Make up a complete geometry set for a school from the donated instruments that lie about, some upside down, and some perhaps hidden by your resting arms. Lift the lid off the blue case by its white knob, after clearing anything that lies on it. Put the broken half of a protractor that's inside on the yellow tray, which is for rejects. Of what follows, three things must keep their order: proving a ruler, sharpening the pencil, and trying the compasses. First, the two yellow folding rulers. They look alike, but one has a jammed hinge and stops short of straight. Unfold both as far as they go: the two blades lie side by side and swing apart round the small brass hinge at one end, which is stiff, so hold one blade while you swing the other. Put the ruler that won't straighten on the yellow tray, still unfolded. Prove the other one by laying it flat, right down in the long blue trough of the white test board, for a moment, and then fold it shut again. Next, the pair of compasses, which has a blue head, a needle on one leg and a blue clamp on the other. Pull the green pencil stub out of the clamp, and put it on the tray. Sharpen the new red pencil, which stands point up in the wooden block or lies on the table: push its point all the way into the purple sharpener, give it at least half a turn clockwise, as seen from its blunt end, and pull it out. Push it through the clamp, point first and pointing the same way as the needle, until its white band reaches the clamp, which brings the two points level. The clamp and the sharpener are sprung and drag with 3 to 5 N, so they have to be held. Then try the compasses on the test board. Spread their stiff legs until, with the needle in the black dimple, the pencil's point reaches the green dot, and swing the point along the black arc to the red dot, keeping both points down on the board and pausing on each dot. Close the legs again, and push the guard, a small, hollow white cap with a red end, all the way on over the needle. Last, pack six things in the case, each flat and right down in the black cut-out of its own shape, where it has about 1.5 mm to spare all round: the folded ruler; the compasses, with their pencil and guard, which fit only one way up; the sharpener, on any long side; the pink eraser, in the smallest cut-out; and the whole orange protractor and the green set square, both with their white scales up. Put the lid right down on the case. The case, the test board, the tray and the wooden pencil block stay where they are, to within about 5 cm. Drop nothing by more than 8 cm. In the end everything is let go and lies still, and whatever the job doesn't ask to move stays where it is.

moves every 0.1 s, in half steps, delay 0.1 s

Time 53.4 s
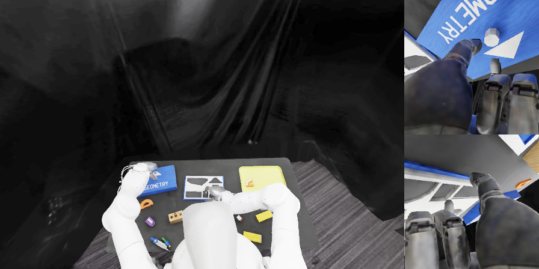C548 R500798386455589504491500400046e579702340 L415785420500600500480500598027e415696327

R599480453499504494500e560442483
R605486447499506494500e556444479
R603484447501504494500
R604488443501506494500
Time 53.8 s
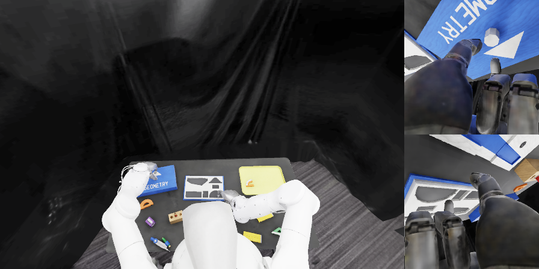C548 R521793375459591504488500401046e592691336 L415785420500600500480500598027e415696327

R602490441499506494500
R598494437499506494500
R596494432499506494500
R593498426499506492500
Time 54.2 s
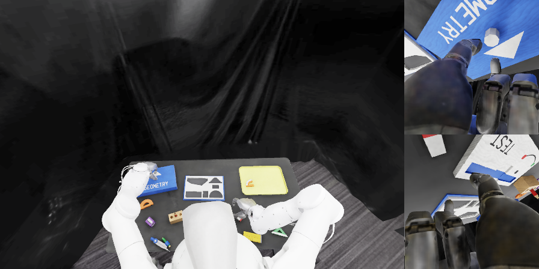C548 R543792360464593505485499401046e606683327 L415785420500600500480500598027e415696327

R587502424501506492500
R578508419499506492500
R572514412499506490500e554506431
R565518405499506490500e559518421
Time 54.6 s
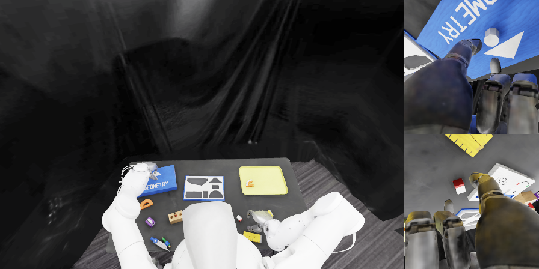C548 R561793343470595505481500402046e616680315 L415785420500600500480500598027e415696327

R561522401497510490500
R533512447498506496500
R505502490
hold
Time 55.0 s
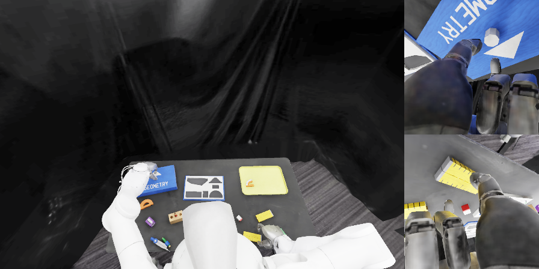C548 R571796328476597505477499403046e628685294 L415785420500600500480500598027e415696327

hold
hold
R494516503
R490530505498498500500
R494534497e497532508
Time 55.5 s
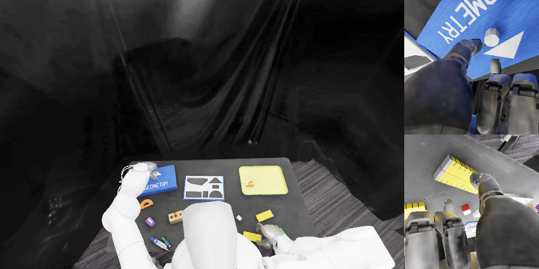C548 R570798329475597505478500403046e629688293 L415785420500600500480500598027e415696327

R492532499e497534506
R494524497
R496516498
R498510500
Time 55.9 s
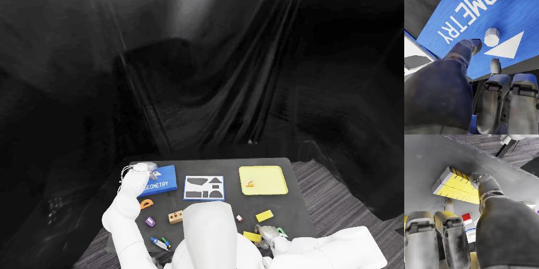C548 R568804329475597504478499402046e628694294 L415785420500600500480500598027e415696327

R500506500
hold
Re503504490
Re503504490
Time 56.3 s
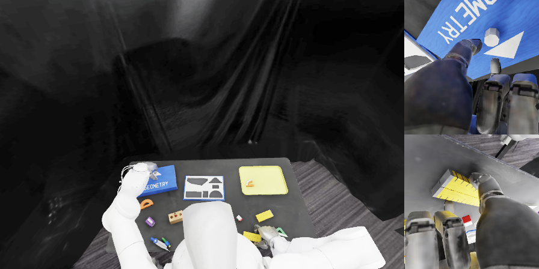C548 R568805329475597504478499402046e628696294 L415785420500600500480500598027e415696327

hold
hold
hold
hold
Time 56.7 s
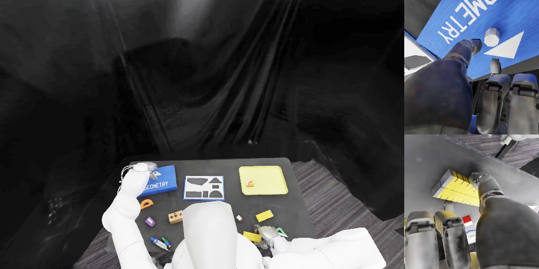C548 R568805329475597504478499402046e628696293 L415785420500600500480500598027e415696327

hold
R500500500500500500460
R500500500500500500460
R500500500500500500466
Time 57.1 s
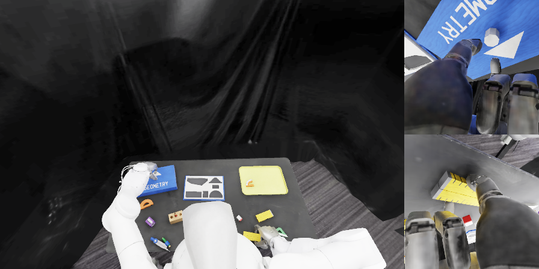C548 R568805329475597504478499402037e628696293 L415785420500600500480500598027e415696327

R500500500500500500466
R500500500500500500466
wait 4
R500486500 L528480474484490478500
R500472500 L557462451466480457500
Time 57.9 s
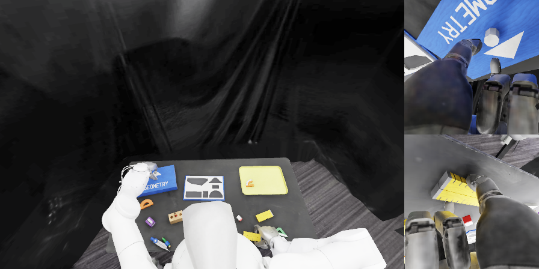C548 R568804329475597504478499402037e629696291 L416785419504600497478504598027e414695327

R488452505497502512490 L563456449462478450500
R477438510492506523490 L563458447462478450500
R460444522482512539490 L563460447462478452500
R443454529477514554490 L563462447462478452500
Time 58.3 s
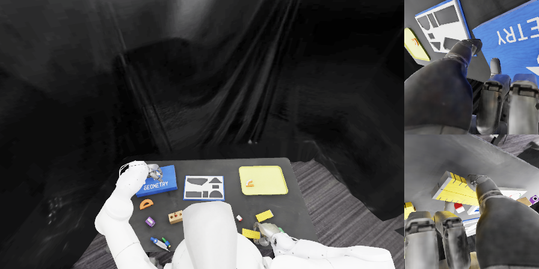C548 R564794330463593499476490404037e631693279 L430776407541587473471540587027e410691324

R437456530477514556490 L563464447462478450500
R437458528475514556490 L561468447462478452500
R437458528475514558490 L563472445460480452500
R437456528475514556490 L563474445460478450500
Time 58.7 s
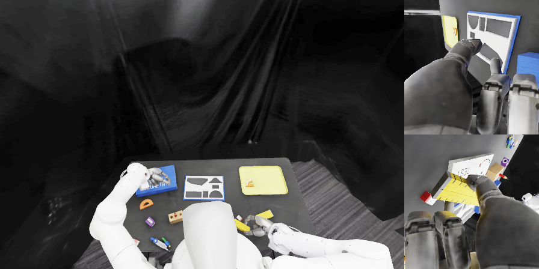C548 R550785336426567490476460411037e630693284 L444768396574555462480573565027e405692320

R437458526475514556490 L561478445462478452500
R437460526475514558490 L561480445462478452500
R437460526475514556490 L563484445460478452500
R435460526475514556490 L561488445460478452500
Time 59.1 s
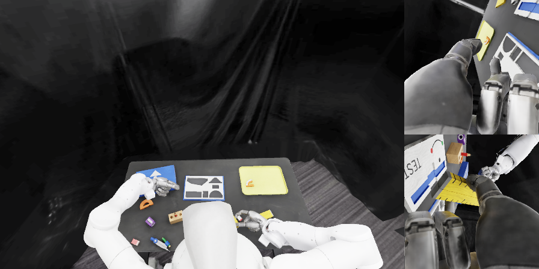C548 R537775342404526491490436424037e627695297 L459762384593511466503592538027e400695315

R435460526475514558490 L561492445462478452500
R436460524475512558490e473552536 L561494445462478452500
R436458524475514556490e473562528 L563496445462478450500
R436460524475514556490 L563500445460478450500
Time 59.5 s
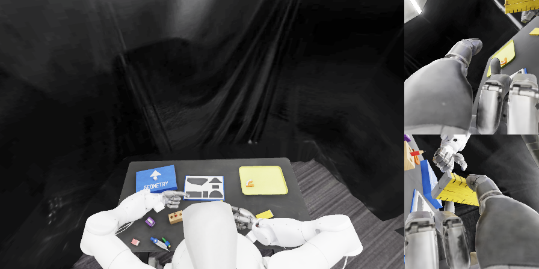C548 R523766349402481501514423438037e621704307 L473760372594468485534593513027e396701310

R436460524475514558490 L565502446460478452500
R436458524475514558490 L565502446462478452500
R436460524475514558490 L565502446460478452500
R436460524473514558490 L565504446460478452500
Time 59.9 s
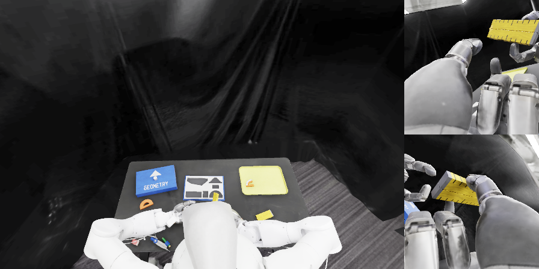C548 R509756355420443519542425449037e613719311 L487760360575435515566575496027e397710308

R463478513485508533490 L535504469478488472500
R490496501497500508490 L509502491495498493500e501514492
hold
hold
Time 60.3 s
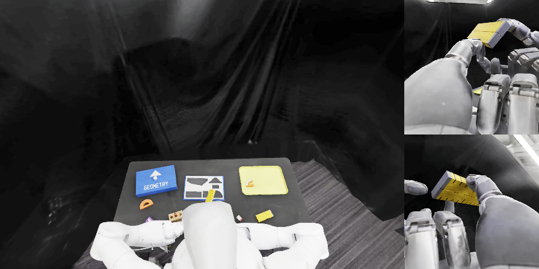C548 R502752357434430528554430454037e607731308 L493760355561427530578562493027e400717308

hold
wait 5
L505490509506502501500
L513482517510506501500
L517476516506504501500
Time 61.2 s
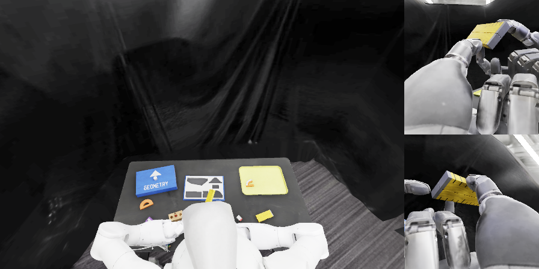C548 R502752357434430528555430454037e607730308 L494759356562426527578563493027e400717308

L519476510
L515482507
L509486507
L506492505
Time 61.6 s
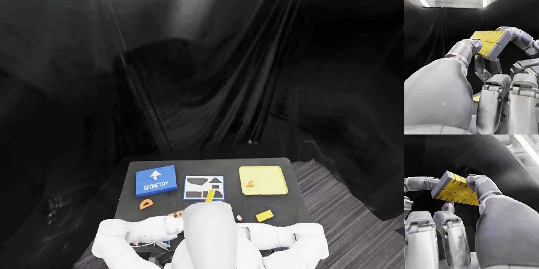C548 R502752357434430528555430454037e607730308 L498755358563426525577563493027e401716310

L504496502
hold
Le497506494
Le497506494
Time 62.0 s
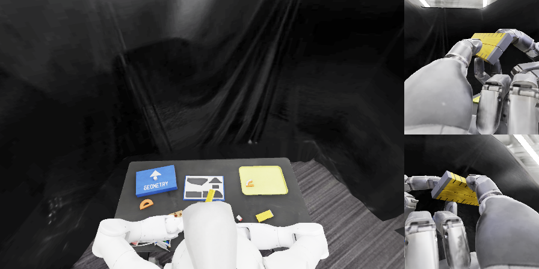C548 R502752357434430528555430454037e607730308 L499754358562426525577563493027e401716310

hold
hold
hold
hold
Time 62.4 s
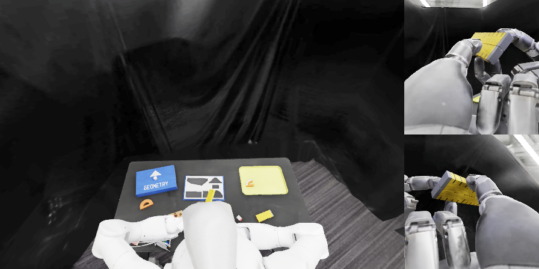C548 R502752357434430528555430454037e607730308 L499754358563426525577563493027e401716310

L500500500500500500472
L500500500500500500472
L500500500500500500494
L500500500500500500494
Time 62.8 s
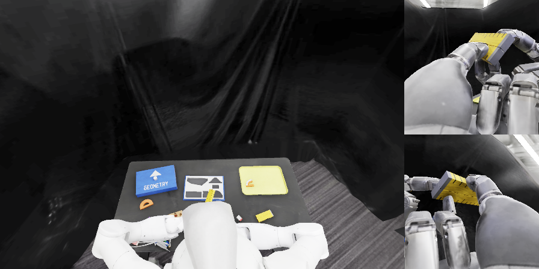C548 R502752357434430528555430454037e607730308 L499754358562426525577563493009e401716310

L500500500500500500494
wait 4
R500500500500500500520
R500500500500500500520
R500500500500500500516
hold
hold
